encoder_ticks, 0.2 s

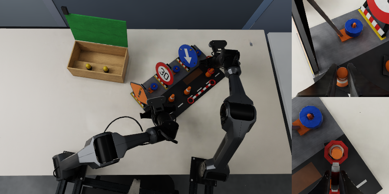R joints -1 127 -102 -3 53 -7, 523 -348 66, 35 3 -94, 7 -100 0, 10. L joints -63 131 -93 49 64 -109, 293 -60 67, 68 19 -71, 26 -96 0, 15. Camera 43 -14 970, 30 0 -95, 4 -100 1
2033,3495,885,2010,2647,1972,10,1327,3534,988,2605,2777,802,15

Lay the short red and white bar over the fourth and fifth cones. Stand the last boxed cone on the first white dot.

2036,3509,895,2002,2629,1985,0,1326,3531,990,2605,2775,802,0
